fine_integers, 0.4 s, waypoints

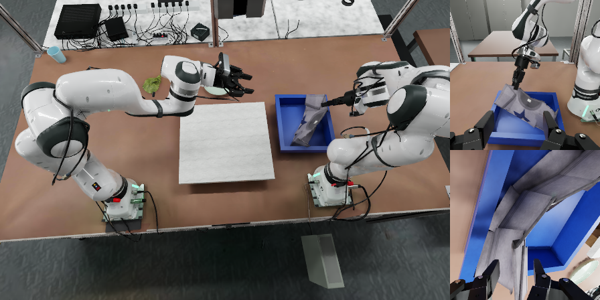R 368 -560 139, 29 54 -79, -35 83 44, 47. L 313 -118 415, -1 -93 -37, -100 1 -1, 64. Camera -286 29 1193, 38 -2 -93, -7 -100 0
36798,-56006,13930,-3799,26279,7329,4691,31340,-11772,41487,14736,-14931,10034,6408

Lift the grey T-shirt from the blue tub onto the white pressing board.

37189,-55902,13827,-3818,26205,7084,4596,31407,-11870,41524,14760,-14918,10020,6411
